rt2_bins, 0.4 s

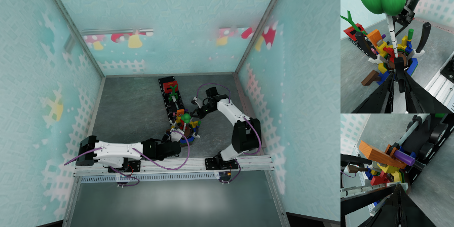R 284 -137 127, 3 68 -73, 68 -55 -49, 0. L 127 -32 175, 66 -50 -55, -64 -77 -7, 19. Camera -148 6 953, 48 0 -88, -2 -100 -1

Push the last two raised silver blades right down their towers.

0 129 131 134 134 125 128 255 128 127 128 123 127 128 202
